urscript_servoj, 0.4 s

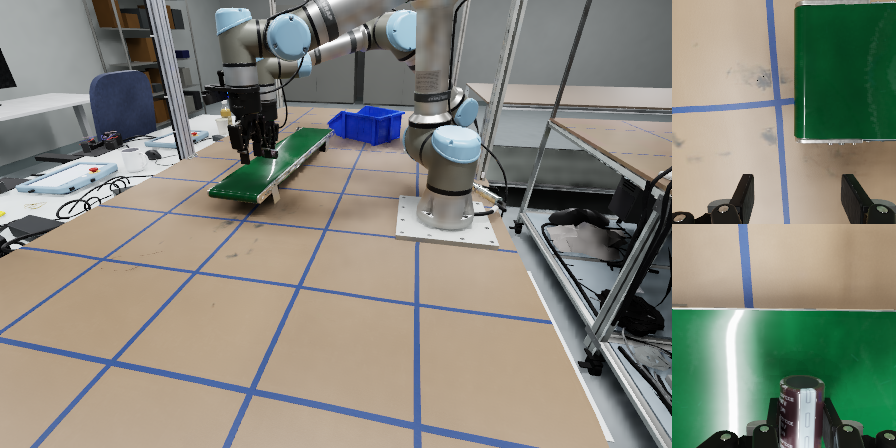R joints 125 -43 56 -103 -90 38, 572 190 105, -1 0 -100, -5 -100 0, 31. L joints -66 -95 -108 -67 91 28, 509 462 182, 0 0 -100, -6 -100 0, 64. Camera 128 1239 458, 17 -85 -49, -98 -20 0
servoj([2.1852, -0.7535, 0.9824, -1.8007, -1.5792, 0.6649]) # right
rq_move(165) # right
servoj([-1.1461, -1.6569, -1.8860, -1.1711, 1.5886, 0.4868]) # left
rq_move(69) # left

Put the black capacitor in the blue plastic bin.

servoj([2.1861, -0.7646, 0.9732, -1.7858, -1.5792, 0.6646]) # right
rq_move(254) # right
rq_move(70) # left
